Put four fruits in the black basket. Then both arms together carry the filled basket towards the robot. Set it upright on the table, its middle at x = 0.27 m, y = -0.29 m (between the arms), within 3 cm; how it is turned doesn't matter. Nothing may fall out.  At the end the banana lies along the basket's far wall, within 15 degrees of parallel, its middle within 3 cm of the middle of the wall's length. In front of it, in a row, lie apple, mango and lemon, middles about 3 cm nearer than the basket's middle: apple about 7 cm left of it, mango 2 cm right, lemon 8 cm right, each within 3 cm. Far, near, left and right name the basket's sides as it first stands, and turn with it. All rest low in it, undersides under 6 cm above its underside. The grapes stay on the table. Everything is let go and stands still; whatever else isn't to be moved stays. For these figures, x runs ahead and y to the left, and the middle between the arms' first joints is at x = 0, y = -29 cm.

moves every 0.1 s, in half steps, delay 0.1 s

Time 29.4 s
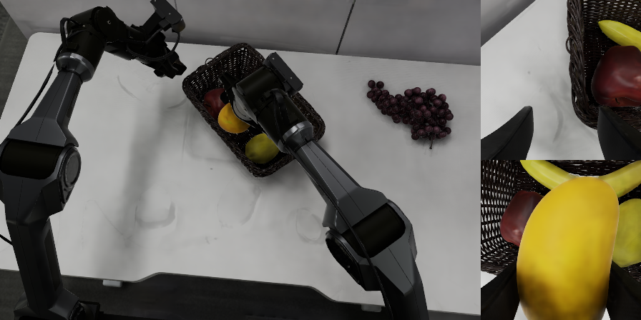C568 R499697357492593536566532432058 L464698385544586525563490423046

R515502522506508497490
R515492510504504498490
R515488510
R513488508
R513488508
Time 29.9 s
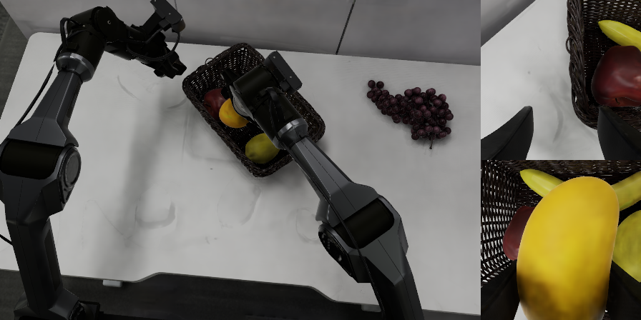C568 R500700360494592538563533429058 L464698385544586525563490423046

R511488509
R509490505
R504492501
R502496500
R502496498
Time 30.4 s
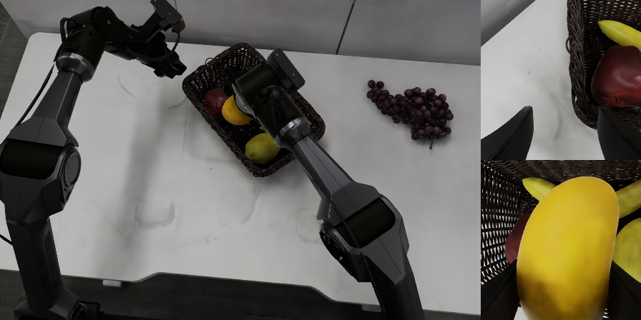C568 R501699361495592539562533429058 L464698385544586525563490423046

R502496498
hold
hold
R500504498
R500504498
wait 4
R498522500496500499490
R496542501492500499490
R492576503488500498490
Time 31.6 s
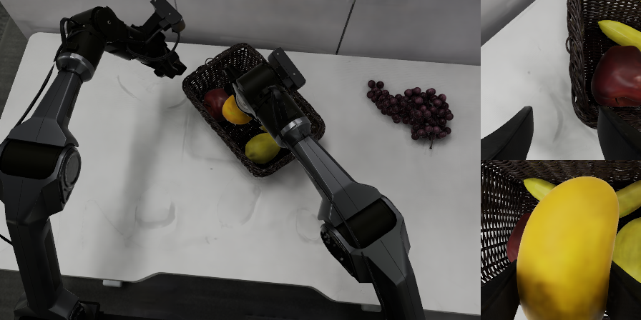C568 R501699361495592539563533429058 L464698385544586525563490423046

R489600505484500498490
R485594506486500498490
R485578506488500500490
R486550504492500501490
R488534503
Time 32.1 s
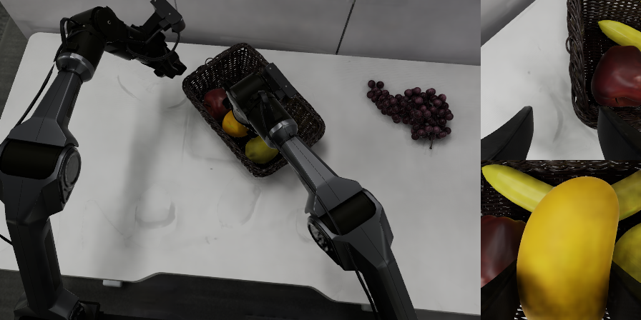C568 R501716362499595531564524427058 L464698385544586525563490423046

R492520501
R494512501
R494510501
R494510501
R494510501498502502514
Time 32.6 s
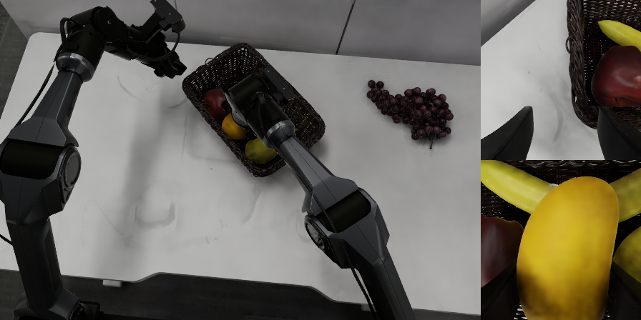C568 R500718362499596530564523427058 L464698385544586525563490423046

R494510501498502502514
R496490499501502504512
R499468496505502505500
R509432489505500507495
R516402484507500509495
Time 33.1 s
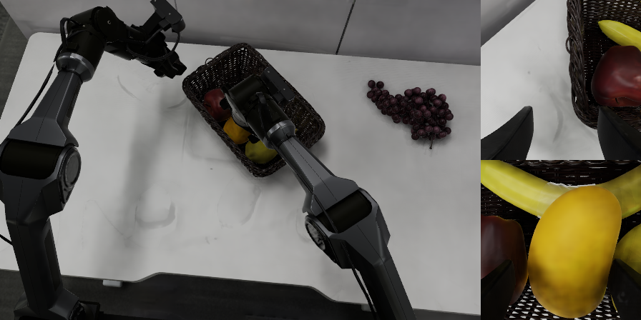C568 R500717361499596529564523427069 L464698385544586525563490423046

R554404449493500509483 L513500504
R588422412478500505486 L525502509
R607458392470500502487 L546506516
R610482385466500500493 L565512520
R581504409472498504500 L559518519
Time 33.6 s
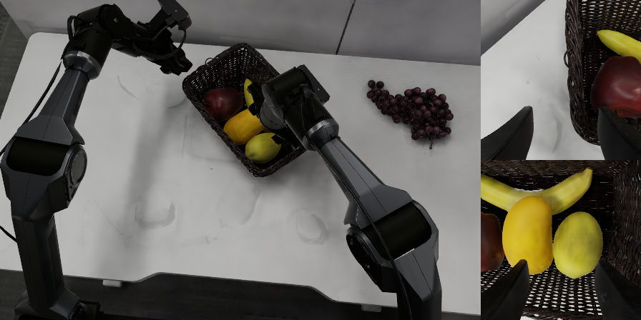C568 R515701348495598521562519424048 L469698388545586526563490423046

R554514433479498507500 L544522513
R524512465491498505500 L521518507
R506504485 L506510503
R498496498 L498504502
R496494501
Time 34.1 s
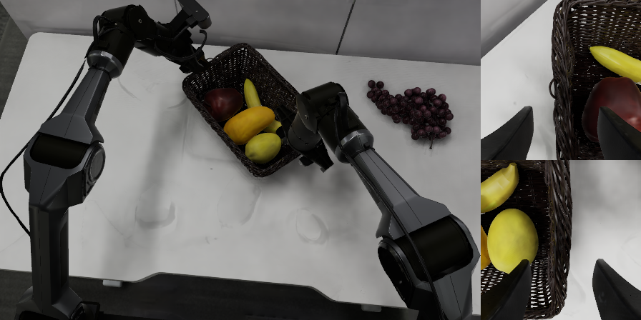C568 R525703337494599509563511423047 L476702389545586524562490422046

R498496498
R498496498
R498496500
hold
hold
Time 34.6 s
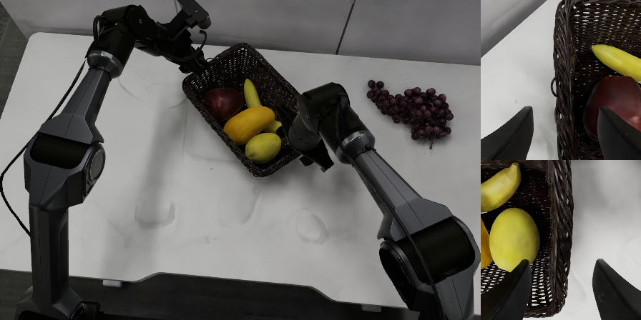C568 R524703337493599509563512423047 L476702390544587524563490423046

hold
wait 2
R496522502 L507510507
R495542507 L513522510
R493562507 L522544517
R493576505 L529560521
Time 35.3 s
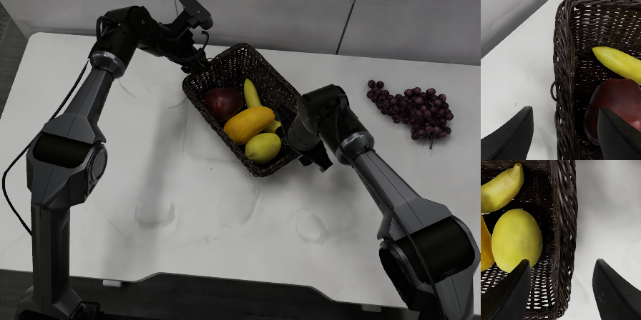C568 R524705338492599511563513423047 L477704390544586525563490423046

R494570503 L527556519
R494556501 L522546515
R496536499 L516530512
R498522498 L511520511
R498518496 L507512509
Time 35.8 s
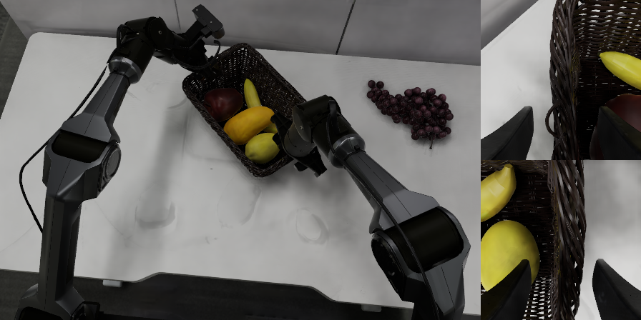C568 R523714339492599511562514423047 L482714393544587524563490423046

R497518494 L503508506
R498518496496498499483 L501504504502498500484
R497518494494498499483 L501504504500498500484
R497518494496498499462 L502504502500498500462
R499516496496500499469 L502504500500500500469
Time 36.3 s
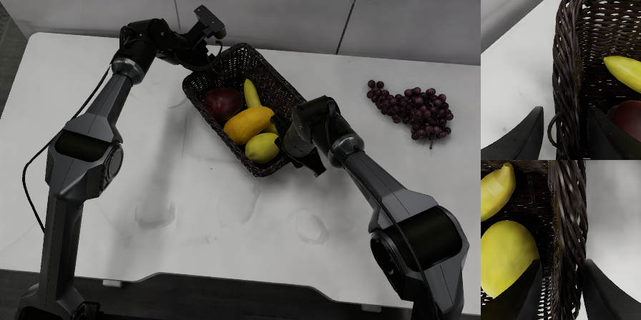C568 R523715339492599510563513423023 L482715394543586526564491424024

R498512500498500500484 L504504498498502498483
R498508500498500500486 L505502495498502498482
R496500501498500500486 L505494495498502498482
R496494501500500500486 L505488495
R498482500 L505476495
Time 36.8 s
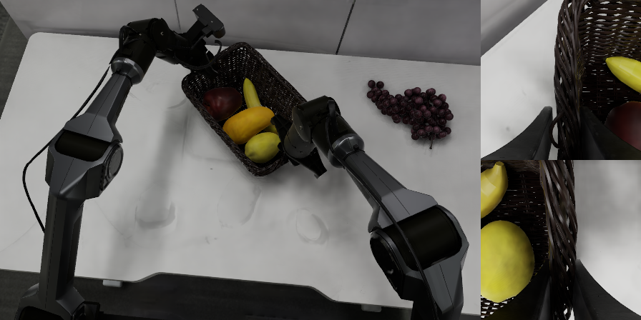C568 R523715339493599510563512423015 L482715395543586526564491424018

R500470500 L505462493
R500462500 L503456494
R500458500 L505452493
R502466500 L507460493
R502474498 L507470493
